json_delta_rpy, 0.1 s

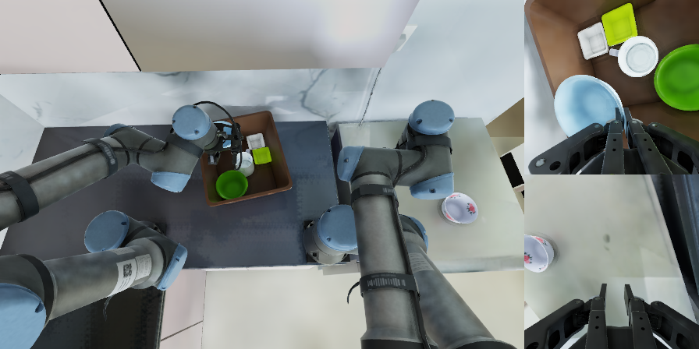R 195 -528 156, 8 -26 -96, 43 88 -20, 25. L 288 44 136, 32 -3 -95, -95 5 -32, 6. Camera -143 -106 890, 40 1 -91, -2 -100 -2

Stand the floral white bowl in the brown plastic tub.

{"right": {"position": {"x": -8.2, "y": -25.0, "z": -7.4}, "rotation": {"roll": -0.5, "pitch": 1.9, "yaw": -1.0}}, "left": {"grip": 0.00}}
